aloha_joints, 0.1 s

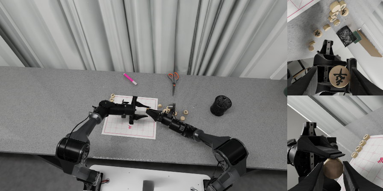R joints 34 99 -44 -37 -61 71, 313 36 135, 40 92 5, 60 -21 -77, 25. L joints -12 89 -58 -80 60 -30, 312 55 133, 17 -91 -37, 79 -10 60, 41. Camera -116 43 905, 56 3 -82, 6 -100 0
[-0.201, 1.562, -1.006, -1.401, 1.053, -0.520, 0.41, 0.593, 1.733, -0.776, -0.654, -1.057, 1.240, 0.25]

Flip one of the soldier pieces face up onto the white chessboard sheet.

[-0.201, 1.559, -1.019, -1.395, 1.037, -0.525, 0.41, 0.593, 1.733, -0.776, -0.654, -1.057, 1.240, 0.18]
